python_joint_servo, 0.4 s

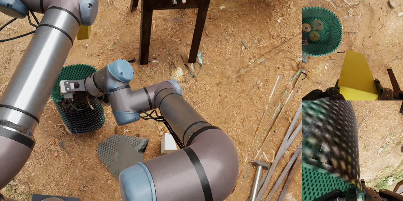R joints 114 -59 110 -148 -43 -48, 403 282 296, -22 70 -68, -92 8 37, 11. L joints 81 -71 80 -106 -103 65, 660 231 504, 9 -25 -96, 96 29 2, 60. Camera 152 16 1307, 28 -5 -96, 9 -99 8
right.servo_j([1.990, -1.029, 1.914, -2.579, -0.757, -0.846])
right.gripper.move(0.011)
left.servo_j([1.416, -1.247, 1.396, -1.852, -1.797, 1.127])
left.gripper.move(0.060)

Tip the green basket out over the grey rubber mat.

right.servo_j([1.965, -1.094, 1.966, -2.440, -0.746, -0.822])
right.gripper.move(0.000)
left.gripper.move(0.020)
